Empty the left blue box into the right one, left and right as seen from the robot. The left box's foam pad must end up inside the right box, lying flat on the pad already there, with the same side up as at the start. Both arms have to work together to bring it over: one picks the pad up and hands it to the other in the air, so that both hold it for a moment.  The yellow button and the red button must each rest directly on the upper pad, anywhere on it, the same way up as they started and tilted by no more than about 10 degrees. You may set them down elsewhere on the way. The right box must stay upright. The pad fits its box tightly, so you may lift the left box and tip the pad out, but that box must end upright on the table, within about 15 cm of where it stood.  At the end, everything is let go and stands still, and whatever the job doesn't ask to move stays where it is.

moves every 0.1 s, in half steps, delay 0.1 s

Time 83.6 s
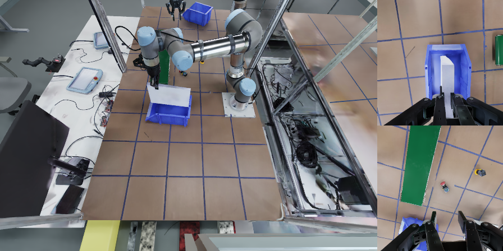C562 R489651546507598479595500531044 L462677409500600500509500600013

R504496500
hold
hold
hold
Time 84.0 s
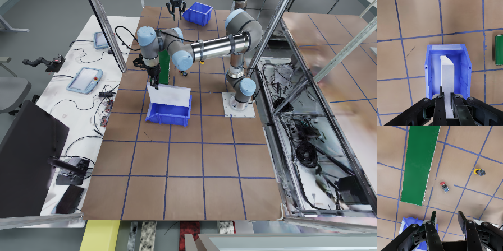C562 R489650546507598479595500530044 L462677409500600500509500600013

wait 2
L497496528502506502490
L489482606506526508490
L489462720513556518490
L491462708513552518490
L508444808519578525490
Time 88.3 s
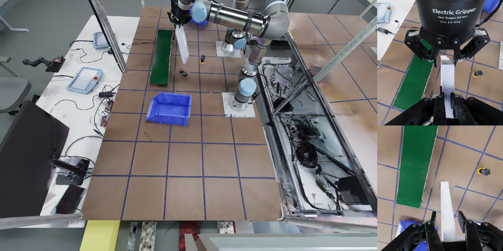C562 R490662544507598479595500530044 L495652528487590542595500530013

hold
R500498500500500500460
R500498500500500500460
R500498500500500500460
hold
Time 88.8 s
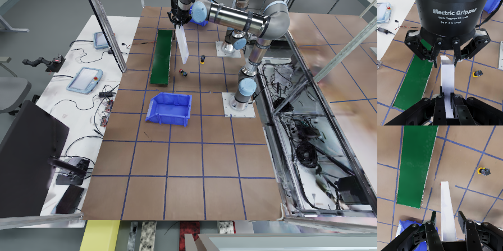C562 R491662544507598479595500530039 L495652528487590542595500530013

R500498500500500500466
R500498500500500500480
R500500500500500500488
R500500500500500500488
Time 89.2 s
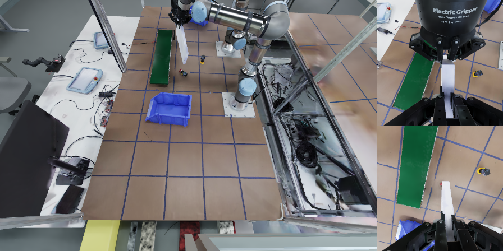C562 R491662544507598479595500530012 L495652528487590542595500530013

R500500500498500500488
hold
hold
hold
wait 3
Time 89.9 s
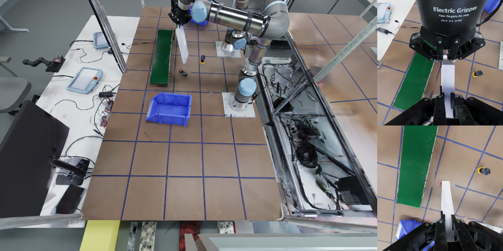C562 R491662544507597478595500530012 L495652528487590542595500530013

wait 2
L500500500500500500527
L500500500500500500527
L500500500500500500527
L500500500500500500527
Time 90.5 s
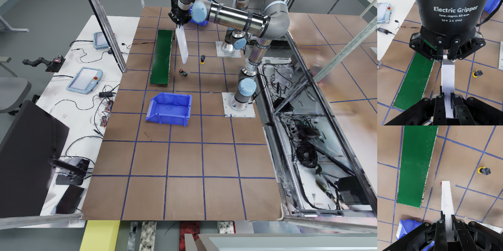C562 R491662544507597478595500530012 L495652528487590542595500530018

L500500500500500500517
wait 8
L500488500
L500476500
L500466500
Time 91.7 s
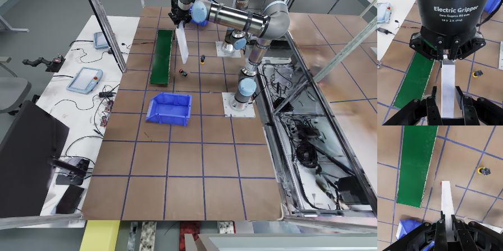C562 R491662544507597478595500530012 L495652528487590542595500530039

L500456500500500500511
L500452500500500500511
L500450500500500500511
L500450500500500500511
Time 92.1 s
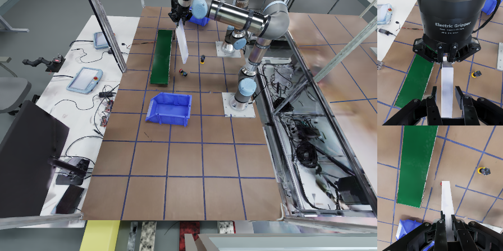C562 R491662544507597478595500530012 L495647528487590542595500530044

L500450500
L500452500
L500452500
L500452500
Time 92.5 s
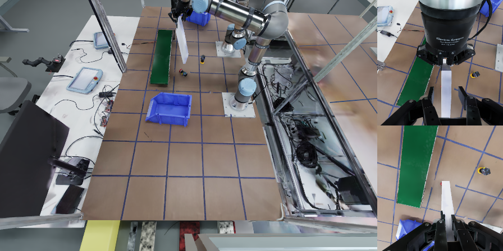C562 R491662544507597478595500530012 L495641528487590542595500530051

L500452500
L500462500
L500474500
L500484500
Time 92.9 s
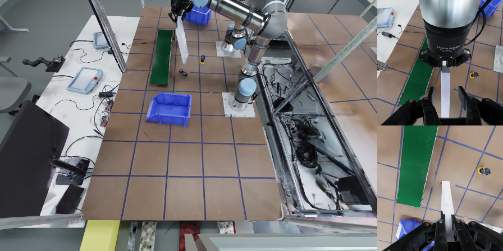C562 R491662544507597478595500530012 L495636528487590542595500530051

L500492500
L500496500
hold
hold
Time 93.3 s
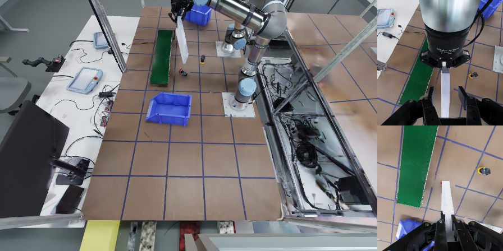C562 R491662544507597478595500530012 L495635528487590542595500530051

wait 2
R488502514502500500490
R458506559508500504490
R414512629518500505490
R367518718528500509490
R382514696526500507490
R361516775534498507490
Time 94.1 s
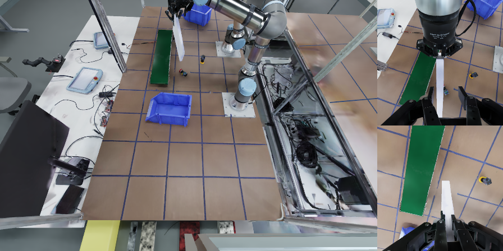C562 R482663557504599484595501530012 L495635528487590542595500530051

R399512717526498505490
R384514808536498503490
R416510745528498501490
R409510851540498495490
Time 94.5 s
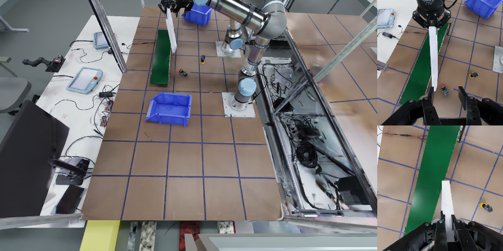C562 R467665586502600497595499531012 L495635528487590542595500530051

R437506778532500495490
R457504711524500495490
R468502805532500489490
R480500741526500491490
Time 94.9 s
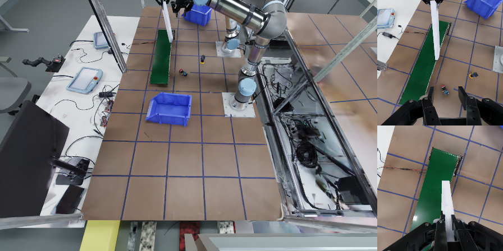C562 R458666620503599510595494531012 L495635528487590542595500530051

R500496876537500481490
R508496804529500483490
R513496732522500485490
R548490819527500475490
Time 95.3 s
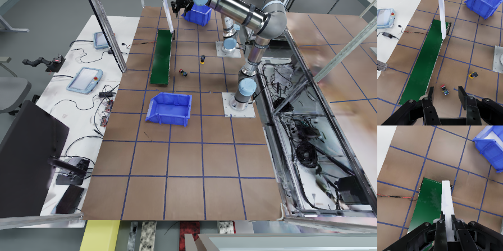C562 R456666656509597523594485529012 L495635528487590542595500530051

R544492751521500479490
R538492701517500483490
R583486791523502471490
R571488732517502477490
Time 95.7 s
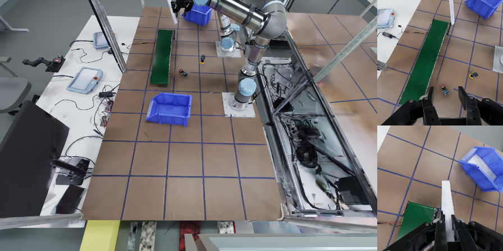C562 R461665687516593532593475527012 L495635528487590542595500530051

R633478838523504463490
R613482769519504469490
R590484701513504476490
R640478754515504466490
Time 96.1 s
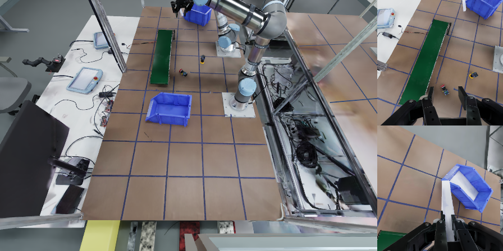C562 R472663720528588539589461524012 L495635528487590542595500530051

R612482693509504472490
R674472761511506460490
R642478702507506468490
R685472732507508460490
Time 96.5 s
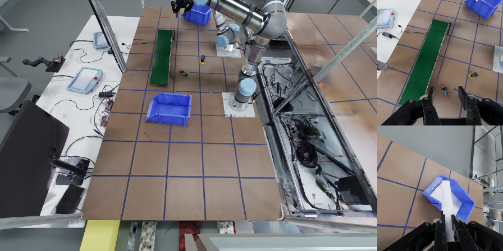C562 R487661747539581543584449520012 L495635528487590542595500530051

R646478671505506470490
R670474683503508466490
R669474667501508468490
R649476641501506472490
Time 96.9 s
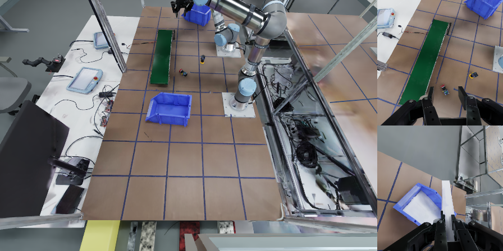C562 R506658771552574543576437516012 L495635528487590542595500530051

R609484599499504480490
R568490560500502486490
R537494533500502492490
R519496515
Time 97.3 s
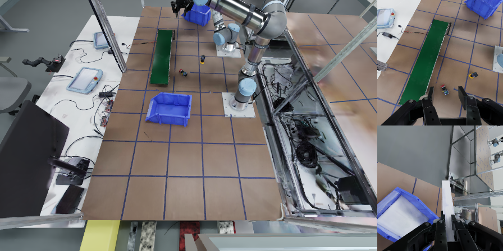C562 R521656784559569542570430515012 L495635528487590542595500530051

R508498508
R504500504
hold
hold
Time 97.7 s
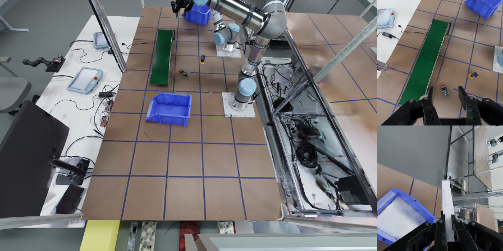C562 R522655786560568542569429514012 L495635528487590542595500530051

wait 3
R496510498500500498490
R492522496498498496490
R488532496496498494490
R486542496496498492490
R488538496496498492490
R488540496496498492490
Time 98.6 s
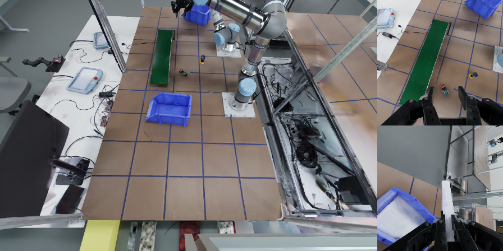C562 R522658786562567542568428515012 L495635528487590542595500530051

R486542494494498490490
R486544494494498490490
R484546495494500490490
R484548495494500490490
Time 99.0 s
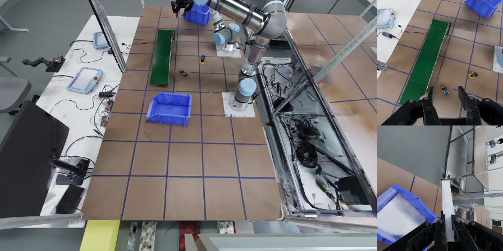C562 R520663785564565541565426517012 L495635528487590542595500530051

R484548495494500490490
R484546495494498490490
R484546495494498490490
R490548494496498494490
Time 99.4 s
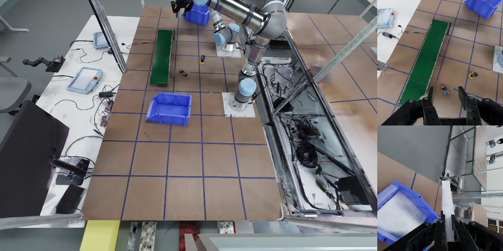C562 R518669785567564539562424519012 L495635528487590542595500530051

R494548494
R500550494500498500490
R502550494502500502490
R504546492504500504490
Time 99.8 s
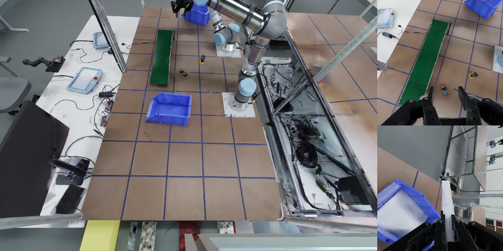C562 R518675784568563538560423521012 L495635528487590542595500530051

R506544492504500506490
R506544492504500506490
R506544492504500506490
R508544492504500506490
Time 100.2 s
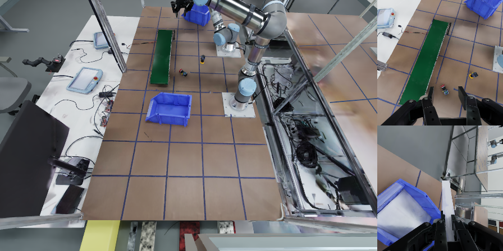C562 R518681784567563539561424519012 L495635528487590542595500530051

R510544492504500508490
R512544492504500510490
R514544492504500510490
R514542492504498510490
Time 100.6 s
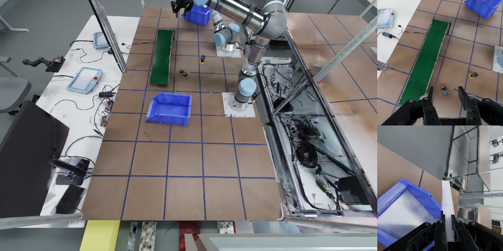C562 R519687783565565540564425518012 L495635528487590542595500530051

R514542492506498510490
R514542492506500510490
R514544492506500510490
R512532492504500508490
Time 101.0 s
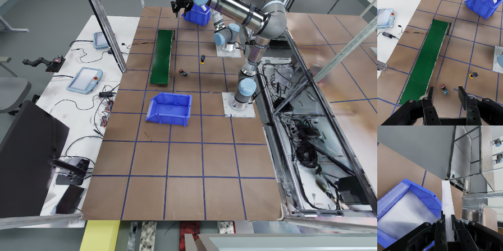C562 R520693782562566542566427517012 L495635528487590542595500530051

R510532492506502504490
R510534494510506500490
R510536494512508496490
R512540494516510493490
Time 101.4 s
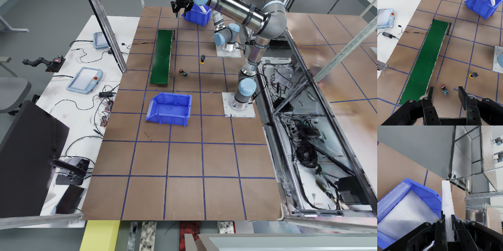C562 R522697781561566543568428514012 L495635528487590542595500530051

R510546492516512493490
R510542494514510494490
R508540494516512491490
R508538494516514487490
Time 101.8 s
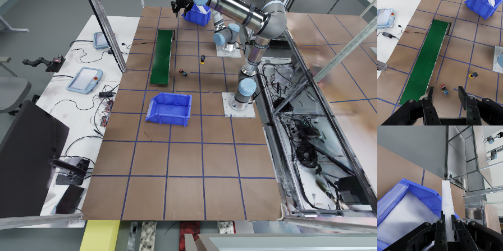C562 R523702781565562544567426506012 L495635528487590542595500530051

R508538494516514485490
R508536494516516485490
R504530496516514485490
R504528498516512487490
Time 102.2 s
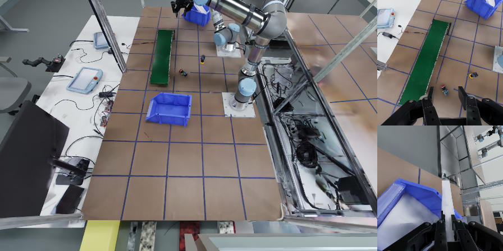C562 R524706780571555544563422498012 L495635528487590542595500530051

R504526498514512488490
R504524498514510490490
R504522498512510490490
R502520496510510492490
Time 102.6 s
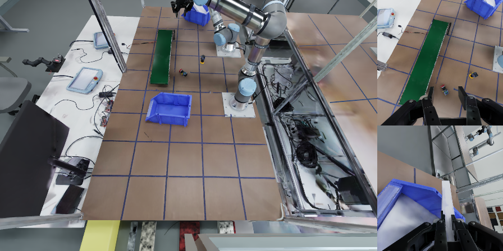C562 R525709780576549543558419490012 L495635528487590542595500530051

R502518496510508492490
R502516496508508492490
R502514498508506494490
R502514498508506494490
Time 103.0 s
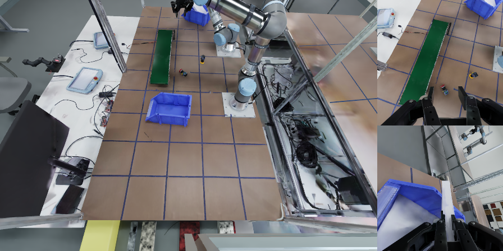C562 R525712779579545542555418484012 L495635528487590542595500530051

R500512498506506496490
R500512498506504496490
R500510498506504496490
R500508498504504496490
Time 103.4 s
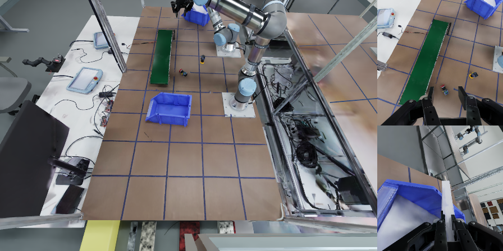C562 R526713779581542541553417480012 L495635528487590542595500530051

R500508498504504496490
R500508498504504496490
R500508498504504496490
R500508498504504496490
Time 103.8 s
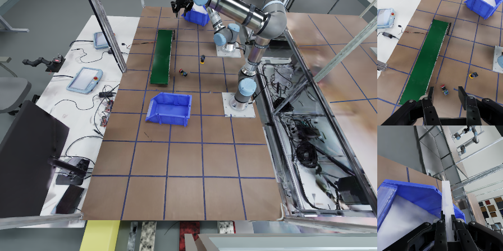C562 R526714779582540541551417478012 L495635528487590542595500530051

R500508498504504496490
R500508498504504496490
R500508498504502496490
R500508498504502496490
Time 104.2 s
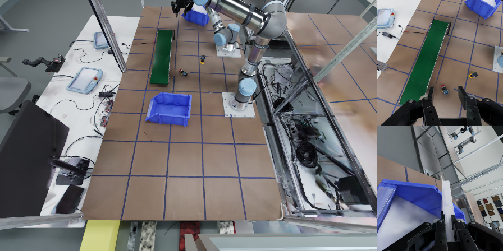C562 R526715779584537540549416476012 L495635528487590542595500530051

R500506500
R500504500
hold
hold
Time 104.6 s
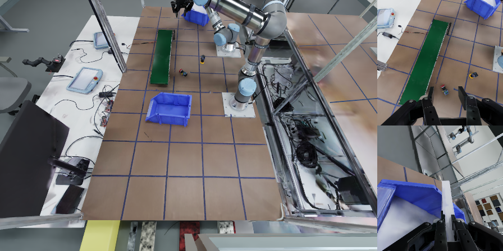C562 R526716779585536540548416474012 L495635528487590542595500530051

hold
hold
hold
R498504492502502506514
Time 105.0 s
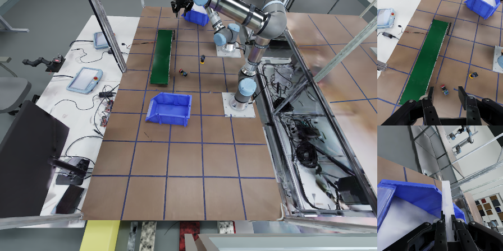C562 R526716779585536540547416474012 L495635528487590542595500530051

R496508486504504512514
R494518490502508514521
R492526496498512514521
R490530506494514510518
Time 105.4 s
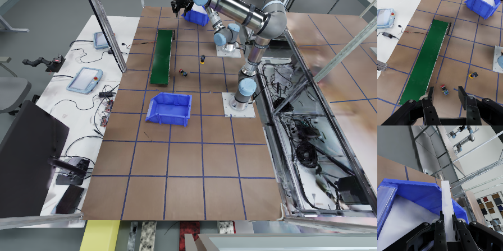C562 R526718778584538539550418473021 L495635528487590542595500530051

R488536512492516508507
R491542516490516506500
R491544518490518506500
R492534514492514506500
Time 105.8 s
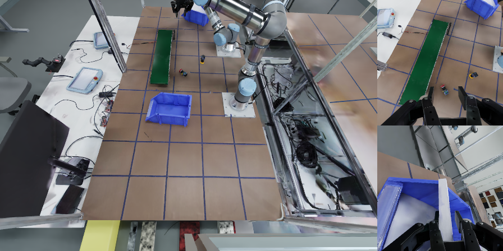C562 R524722779585542533551419472033 L495635528487590542595500530051

R494536514492514506507
R496538514492516508507
R497542516490516510507
R497544516490518512507
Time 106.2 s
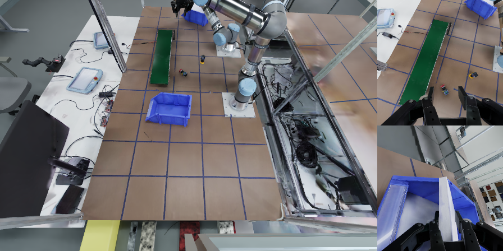C562 R523726781585545526552419472035 L495635528487590542595500530051

R497542516490518512500
R499544516493520522505
R501546516495522532505
R502536512497520530505
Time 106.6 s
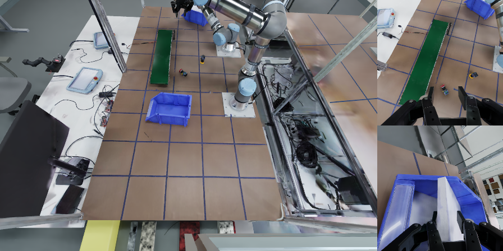C562 R523731783584551518554421470040 L495635528487590542595500530051

R502534512501518538510
R500530510503518544507
R498526508506518550508
R496522508508518556508
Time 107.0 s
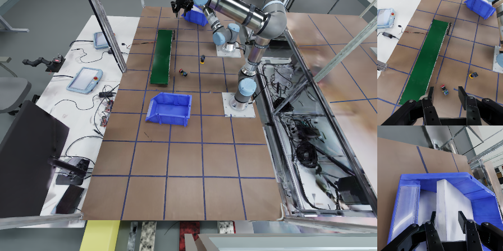C562 R523736784576563511563430466047 L495635528487590542595500530051

R488506510510514552505
R482490513512510548500
R478474515513506544500
R480472513511502534500
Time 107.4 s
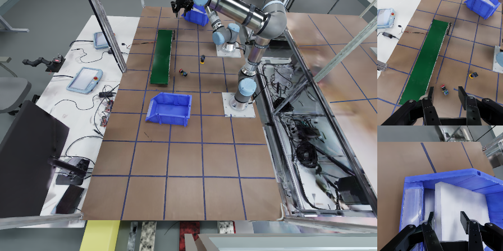C562 R521738785562578509574446459053 L495635528487590542595500530051

R482464513511502528500
R484460511511500524500
R484456511511500522500
R484452511511500520500
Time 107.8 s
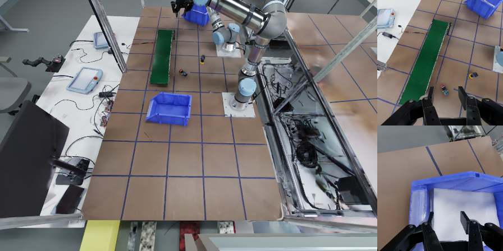C562 R519735786552585512579458456053 L495635528487590542595500530051

R486450508511500520500
R488456508509500516500
R492456506508500514500
R494454504506500512500
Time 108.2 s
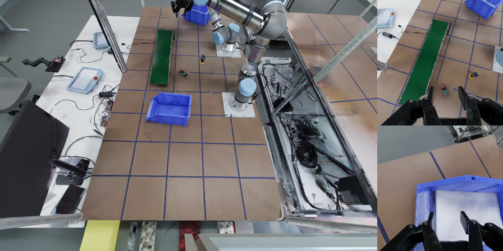C562 R517730787545588516582466455053 L495635528487590542595500530051

R496450504506500510500
R498448502504500510500
R500446502504500510500
R500446502504500510500
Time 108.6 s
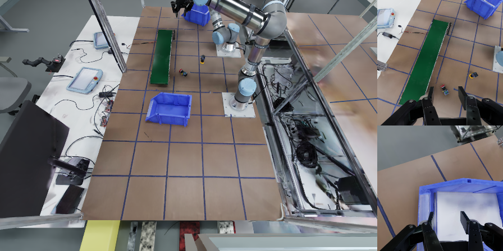C562 R516725788541589518584470454053 L495635528487590542595500530051

R500446502504500510500
R500454502504500508500
R500454502504500506500
R500454500
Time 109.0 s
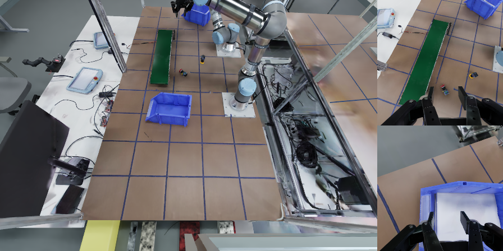C562 R516719788538590520585474453053 L495635528487590542595500530051

R502450500
R502450500
R502458500
R502470502
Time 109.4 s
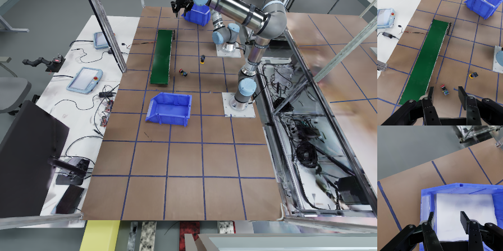C562 R516714788537591520585475453053 L495635528487590542595500530051

R502480502
R500486502
R500490502
R500490500
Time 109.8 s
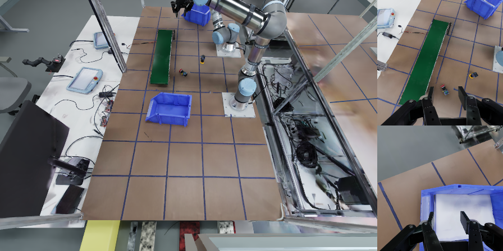C562 R516712788537591520585476453053 L495635528487590542595500530051

R502492500
R502494500
hold
hold
